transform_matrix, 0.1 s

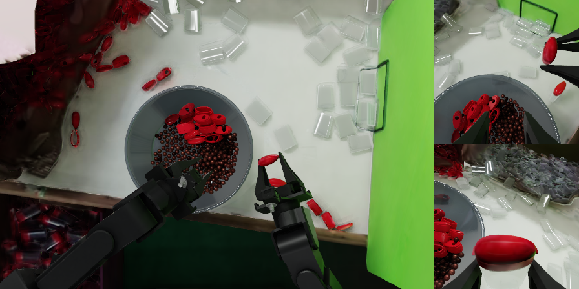R 591 -129 180, 93 23 -28, 31 -90 31, 38. L 579 7 249, 50 -66 -56, -82 -57 -6, 29. Camera 563 -22 1298, 6 0 -100, -2 -100 0
right matrix: 0.183 0.314 0.932 0.591 0.375 -0.898 0.229 -0.129 0.909 0.307 -0.282 0.180; gripper: 0.038
left matrix: 0.274 -0.821 0.501 0.579 -0.490 -0.567 -0.662 0.007 0.828 -0.064 -0.558 0.249; gripper: 0.029

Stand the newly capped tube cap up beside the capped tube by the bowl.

right matrix: 0.228 0.248 0.941 0.581 0.313 -0.934 0.170 -0.156 0.922 0.256 -0.291 0.169; gripper: 0.033
left matrix: 0.321 -0.779 0.538 0.571 -0.458 -0.625 -0.632 0.044 0.829 -0.043 -0.558 0.253; gripper: 0.030
